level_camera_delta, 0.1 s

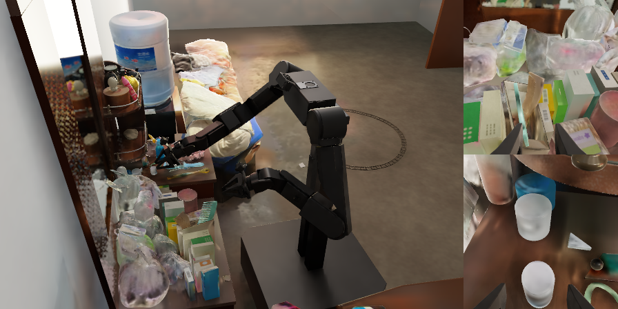R -338 1206 1680, -85 46 -27, -30 0 95, 42. L -25 1096 1354, -95 31 -6, -9 -6 99, 23. Base. Camera 1254, 0 56 83, 100 0 0

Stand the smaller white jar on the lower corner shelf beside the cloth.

R488507497500500500499 L500500500500500500501 B500500500
